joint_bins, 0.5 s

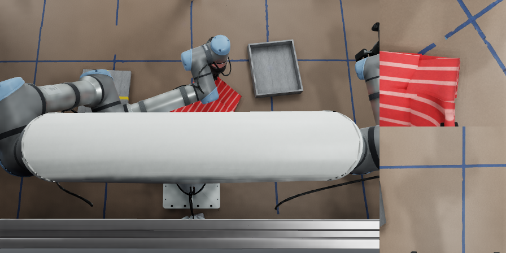R joints 89 -92 104 -103 136 1, 456 -765 250, -6 2 -100, -2 -100 -2, 89. L joints -29 -160 -64 -89 -110 -126, 461 -119 122, 0 0 -100, 83 -56 0, 12. Camera -155 -6 1602, 25 1 -97, -1 -100 -1

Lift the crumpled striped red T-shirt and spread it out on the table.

128 128 128 128 128 128 255 133 112 133 137 132 192 0
